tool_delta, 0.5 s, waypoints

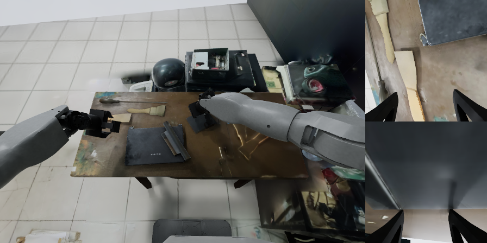R 70 786 509, -18 92 35, -90 0 -44, 51. L -314 680 368, 24 89 38, -17 42 -89, 61. Base. Head 0 60. Camera 799, 0 87 49, 100 0 0

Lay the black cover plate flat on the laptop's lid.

R525504487500502500501 L549527480521510509501 E500501
